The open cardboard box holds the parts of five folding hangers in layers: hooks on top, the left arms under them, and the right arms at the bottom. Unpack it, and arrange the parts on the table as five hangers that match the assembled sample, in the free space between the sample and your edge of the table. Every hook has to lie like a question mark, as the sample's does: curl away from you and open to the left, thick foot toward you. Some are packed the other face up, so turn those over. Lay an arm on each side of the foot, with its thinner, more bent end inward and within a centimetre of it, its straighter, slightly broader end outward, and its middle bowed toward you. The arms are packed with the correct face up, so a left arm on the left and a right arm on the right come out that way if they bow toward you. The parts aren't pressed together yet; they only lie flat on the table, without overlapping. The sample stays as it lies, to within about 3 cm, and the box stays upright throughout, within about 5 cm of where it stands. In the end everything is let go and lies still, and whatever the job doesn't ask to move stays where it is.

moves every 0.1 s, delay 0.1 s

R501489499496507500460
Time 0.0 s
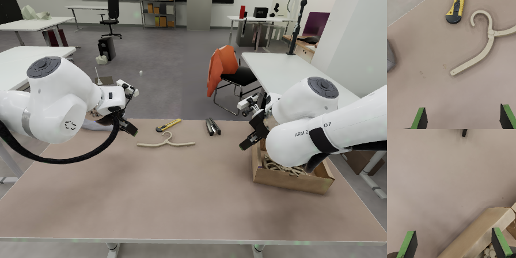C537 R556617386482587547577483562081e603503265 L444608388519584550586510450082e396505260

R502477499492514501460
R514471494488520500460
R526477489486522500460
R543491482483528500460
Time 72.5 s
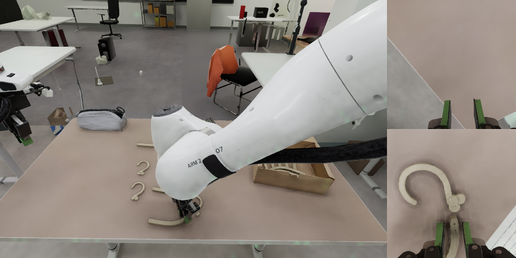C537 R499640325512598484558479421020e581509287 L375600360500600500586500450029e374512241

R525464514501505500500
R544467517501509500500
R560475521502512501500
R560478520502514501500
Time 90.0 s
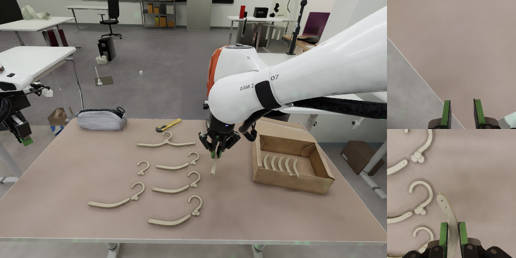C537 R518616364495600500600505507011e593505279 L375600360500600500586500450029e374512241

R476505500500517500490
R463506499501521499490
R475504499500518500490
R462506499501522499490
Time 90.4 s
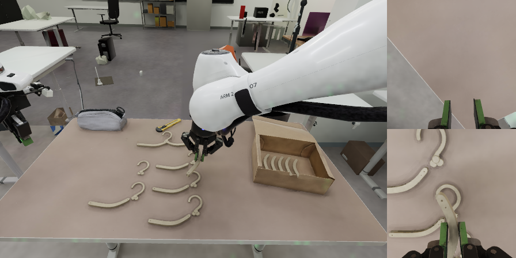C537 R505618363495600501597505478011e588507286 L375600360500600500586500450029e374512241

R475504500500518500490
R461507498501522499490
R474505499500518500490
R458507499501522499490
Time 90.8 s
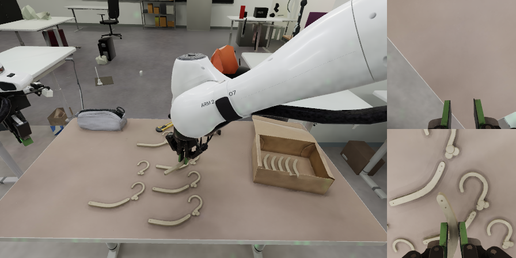C537 R492621363495600503586505450011e583510293 L375600360500600500586500450029e374512241

R473504499500517500490
R457506498500522499490
R446509497500531500490
R428512496500533499490
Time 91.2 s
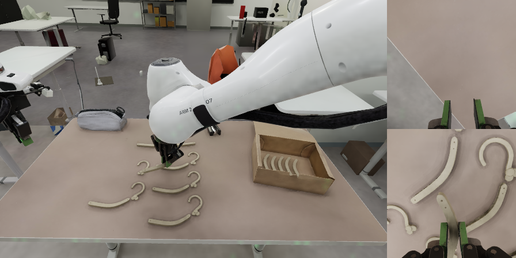C537 R475624361496600504562506422011e573518300 L375600360500600500586500450029e374512241

R428514496500529499490
R434510501500526499490
R444507500501519499490
R451507498501513498490
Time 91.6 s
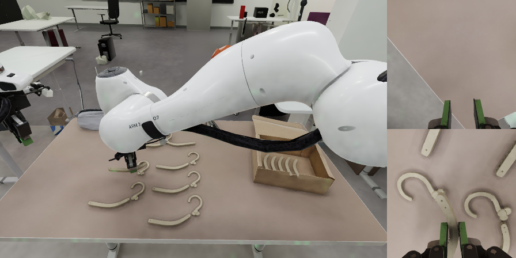C537 R446630359498600505529505404011e556532307 L375600360500600500586500450029e374512241

R476501502500506499490
R493498504
R504497504
R502498500
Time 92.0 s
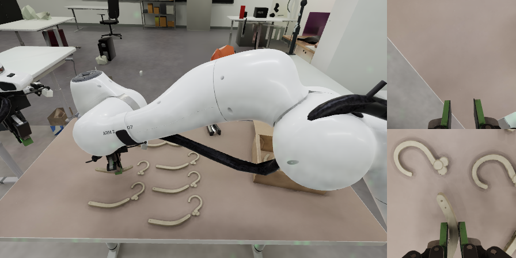C537 R440630360499600505524505403011e548541307 L375600360500600500586500450029e374512241

R500499498
hold
hold
hold
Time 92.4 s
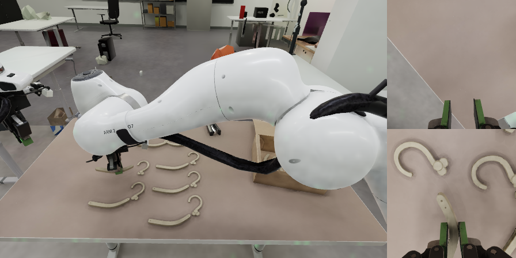C537 R440630359499600505524505403011e548541307 L375600360500600500586500450029e374512241

hold
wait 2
R501513500
R502526500500499500490
R501530501
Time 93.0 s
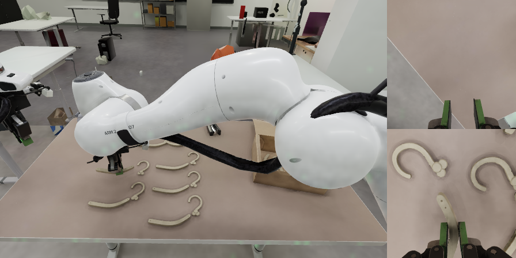C537 R441635359499600504524504403011e548541308 L375600360500600500586500450029e374512241

R500522502
R499510502
R499507501
R499505502501500500514
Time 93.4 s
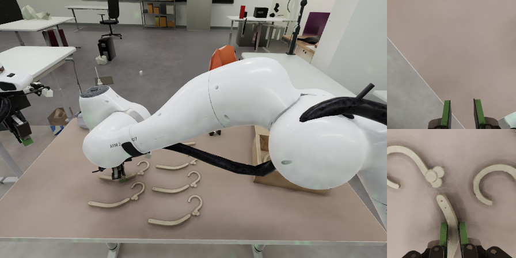C537 R441641359499600504525504403011e548543309 L375600360500600500586500450029e374512241

R499502501501500500510
R500500501501500500510e497499495
Re497499495
hold
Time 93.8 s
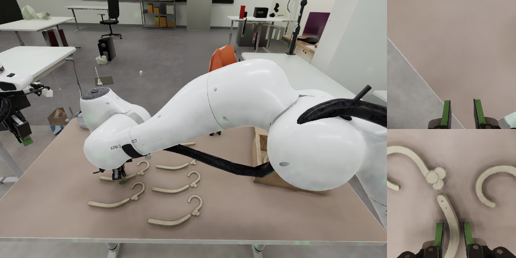C537 R441642360498600505525505403021e547543309 L375600360500600500586500450029e374512241

hold
hold
hold
hold
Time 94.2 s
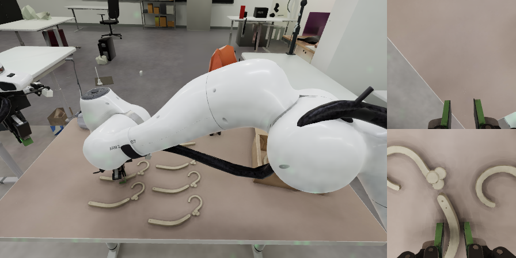C537 R441642360499600505525505403021e548541307 L375600360500600500586500450029e374512241

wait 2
R503487500
R507474500
R531468502500497499500
R552473503499494499500
R566484506499491500500
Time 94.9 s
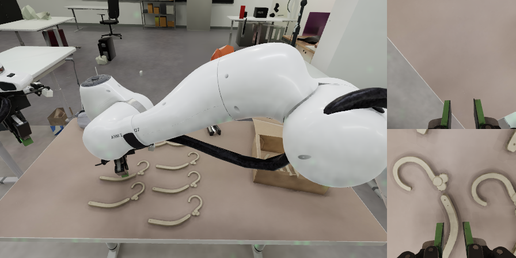C537 R452631361500600505529505404021e555533305 L375600360500600500586500450029e374512241

R566487506499489501500
R565489504499487501500
R566488505499486501500
R566487505499485501500
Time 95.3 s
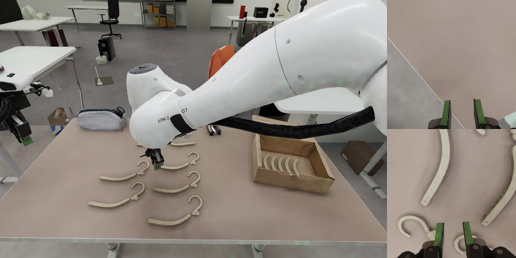C537 R479626364499600504546504411021e572517299 L375600360500600500586500450029e374512241

R566488505499484500500
R565488505499483500500
R565487505499483500500
R565487506499483501500
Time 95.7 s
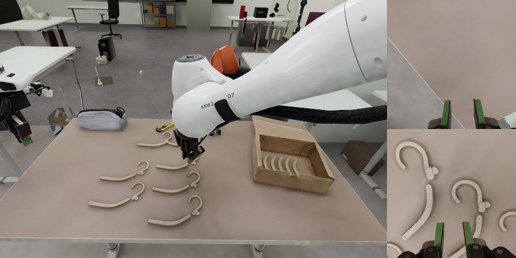C537 R506620367500600503566502425021e586508289 L375600360500600500586500450029e374512241

R565487506499482501500
R565488506499482500500
R565488505499482500500
R565489506499483500500
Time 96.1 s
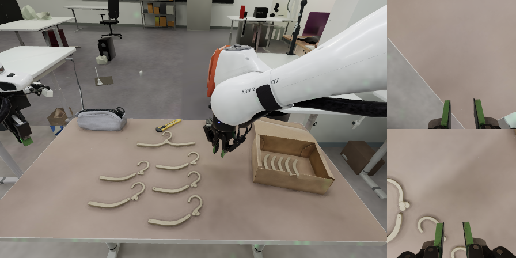C537 R533615370500600502583501445021e596504277 L375600360500600500586500450029e374512241

R566490506499483500500
R566494506499484500500
R566496506500484500500
R567499506500485500500
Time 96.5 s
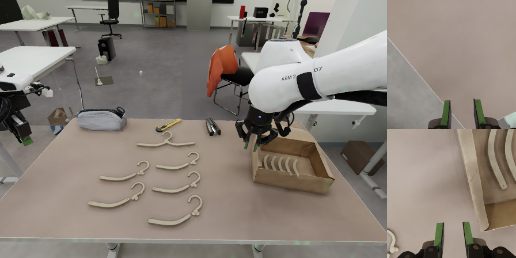C537 R561612372500600500594501466021e603503269 L375600360500600500586500450029e374512241

R567499506500487500500
R566502507500489500500
R565505507500490499500
R549524505500492499500
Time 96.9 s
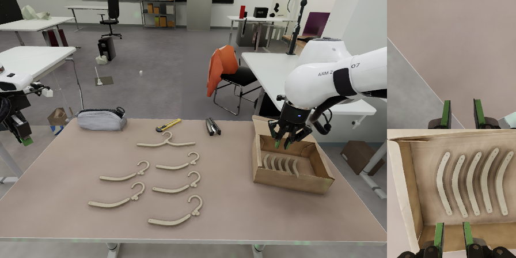C537 R589613375500600500598500482021e607503267 L375600360500600500586500450029e374512241

R533540504500495500500
R513547502
R505540503
R498518501
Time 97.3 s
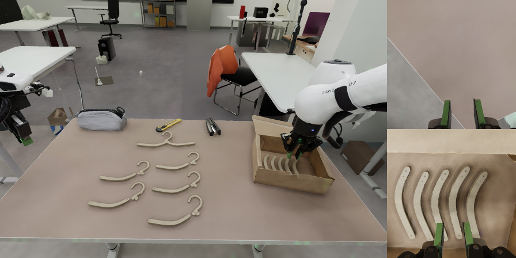C537 R597629376501600500599499486021e607503272 L375600360500600500586500450029e374512241

R498506500
R500497500
hold
hold
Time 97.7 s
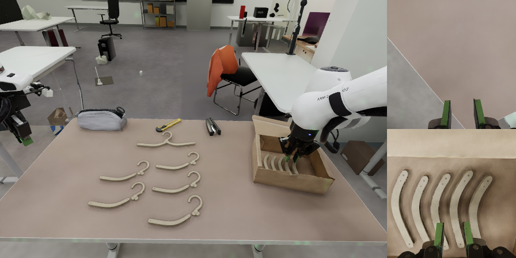C537 R597630376500600500599500486021e607504275 L375600360500600500586500450029e374512241

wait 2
R500512500
R501525500500498500500
R501529502
R500522503
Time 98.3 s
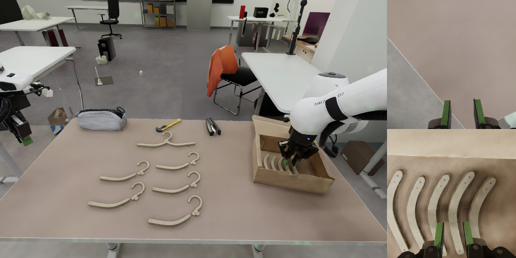C537 R597638375500600499599500488021e606504278 L375600360500600500586500450029e374512241

R499510502
R500507501
R500505501500500500478
R500502501500500500478
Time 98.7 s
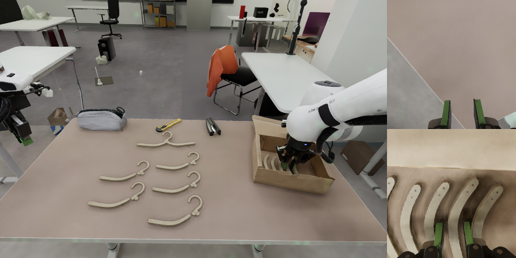C537 R597641376500600500599500488019e605504282 L375600360500600500586500450029e374512241

R499500501500500500481
R500500501501500500488
R500500501500500500488
R500501501500500500488
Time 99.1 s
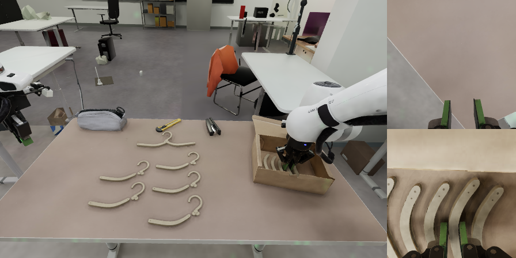C537 R597641376500600500599500488011e605504282 L375600360500600500586500450029e374512241

hold
R500485501
R500469501
R499445499500497500490
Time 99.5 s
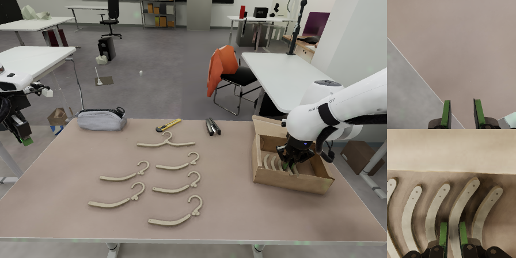C537 R597636377500600500599500488011e606504278 L375600360500600500586500450029e374512241

R498434497500494500490
R484445497500486499490
R471460497499479499490
R451485498499471499490
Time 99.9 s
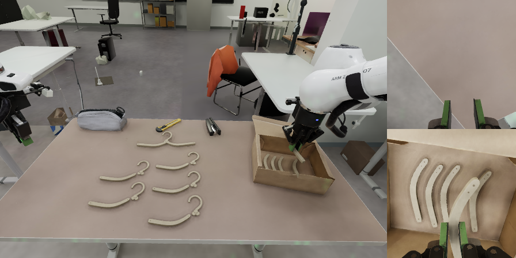C537 R590613376500600500600500508011e609503267 L375600360500600500586500450029e374512241

R443494499500465500490
R440501498500463500490
R443501499500462500490
R447500500500462500490
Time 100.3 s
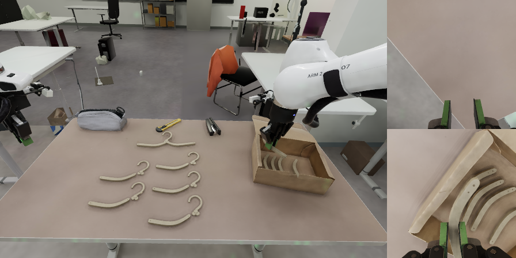C537 R566612375500600501580500560011e607503270 L375600360500600500586500450029e374512241

R447500500499461500490
R446508499499461500490
R444514499500462500490
R445529500500464500490
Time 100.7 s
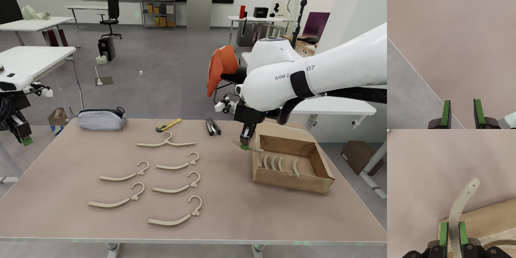C537 R543615374500600500534500594011e599504279 L375600360500600500586500450029e374512241

R447538500500466500490
R458538501500476500490
R467530501500485500490
R485512501500494500490
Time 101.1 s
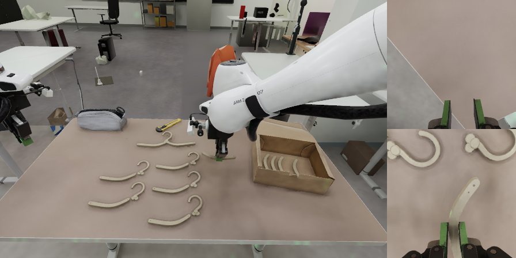C537 R525629373501600500497500600011e589507288 L375600360500600500586500450029e374512241

R495502501
R502498502
hold
hold
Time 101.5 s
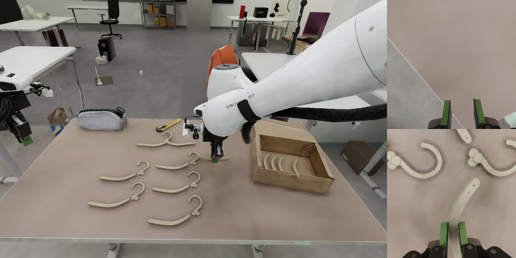C537 R524630374500600500496500600011e587508290 L375600360500600500586500450029e374512241

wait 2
R500513499
R500526499
R499530500
R498522502
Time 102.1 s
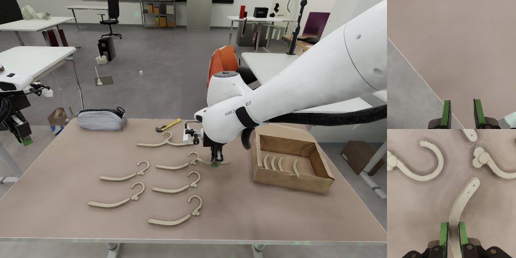C537 R524638373501600500496500600011e585509292 L375600360500600500586500450029e374512241

R498510501
R499507500
R500505500500499501514
R499502501500499501510
